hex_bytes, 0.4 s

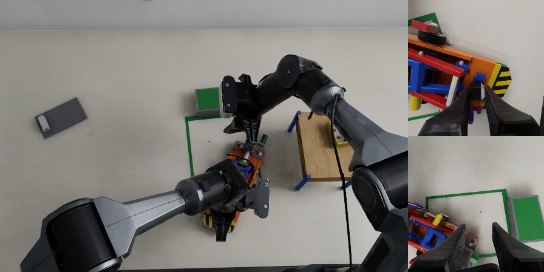R 58 713 352, -51 86 -1, -4 -1 100, 37. L 45 795 170, 1 100 1, -10 1 -99, 20. Camera 850, 0 91 41, 100 0 0

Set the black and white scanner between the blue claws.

800800800800800800A288E182A8008037F8697FFF
